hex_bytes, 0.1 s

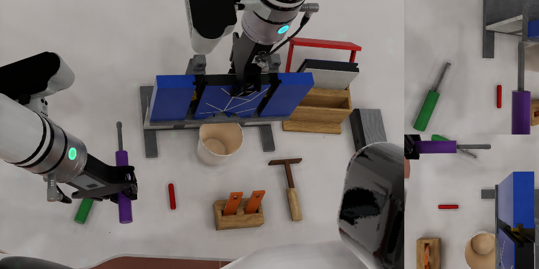R 170 656 373, 0 100 0, -12 0 99, 20. L 21 722 219, 50 87 3, 86 -50 11, 17. Camera 860, 17 90 40, 98 -18 0

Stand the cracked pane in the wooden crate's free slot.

8017FA78B800800800FFF800800800800800800FFF
